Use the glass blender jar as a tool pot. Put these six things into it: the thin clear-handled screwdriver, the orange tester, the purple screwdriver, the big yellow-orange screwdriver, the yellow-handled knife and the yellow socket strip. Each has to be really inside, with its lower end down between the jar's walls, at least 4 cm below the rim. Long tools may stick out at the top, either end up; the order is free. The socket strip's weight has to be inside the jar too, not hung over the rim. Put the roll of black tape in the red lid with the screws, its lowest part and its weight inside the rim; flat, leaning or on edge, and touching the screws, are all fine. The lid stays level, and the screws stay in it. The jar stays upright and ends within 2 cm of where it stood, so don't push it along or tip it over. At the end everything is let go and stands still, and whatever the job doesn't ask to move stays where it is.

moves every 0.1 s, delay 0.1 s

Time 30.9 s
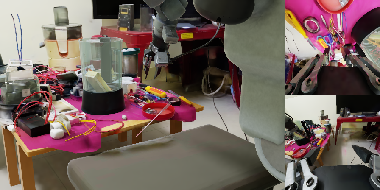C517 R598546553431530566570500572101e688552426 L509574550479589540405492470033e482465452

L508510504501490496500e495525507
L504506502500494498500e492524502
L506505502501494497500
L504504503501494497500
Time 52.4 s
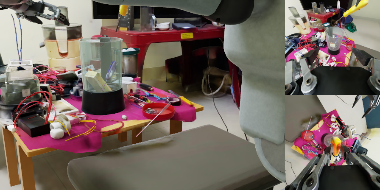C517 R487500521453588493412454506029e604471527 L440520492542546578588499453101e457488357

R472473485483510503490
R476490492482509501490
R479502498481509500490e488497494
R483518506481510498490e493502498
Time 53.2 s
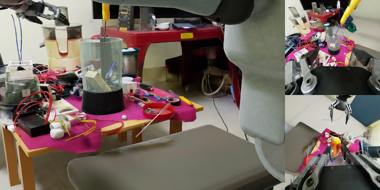C517 R471504518448577463419470551029e593473523 L440520492542546578588499453101e457488357

R494522508490506498490e497504500
R493527512488508497490
R495530512489507497490
R497531512490506497490
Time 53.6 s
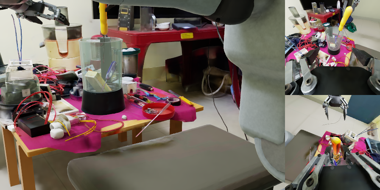C517 R469513521447572456423481561029e591479524 L440520492542546578588499453101e457488357

R497530511490507498490
R498535512489507497490e498517501
R499522508493504498490e499507500
R500518511497504498490
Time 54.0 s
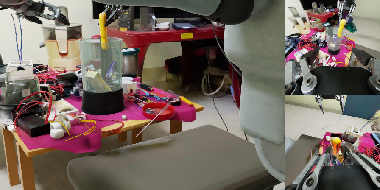C517 R468524524446568451427491568029e590485525 L440520492542546578588499453101e457488357

R499516508497504499490
R500519508496504499490
R500516508497503499490
R500512507498502499490
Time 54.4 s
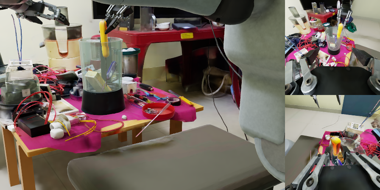C517 R468529526445567450430494571029e590488525 L440520492542546578588499453101e457488357

R499510505498502500490
R499509504
R500509505498502500490e500497500
R500508505e499496499
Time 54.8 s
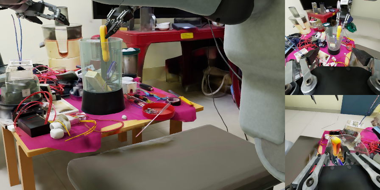C517 R468532527443565449431496572029e590490525 L440520492542546578588499453101e457488357

R502510507500502498490
R501506505
R500504503499501499514
R500502501500500500513
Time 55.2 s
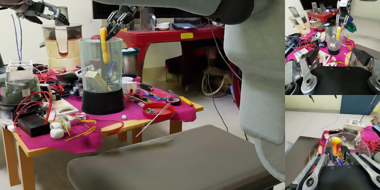C517 R468534529443565450432497573029e590489525 L440520492542546578588499453101e457488357

R500502501500500500511
R500502501
R500502501
hold
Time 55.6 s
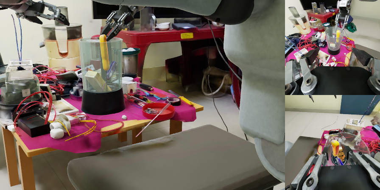C517 R468534529443565450432497573040e590489524 L440520492542546578588499453101e457488357

hold
hold
hold
hold
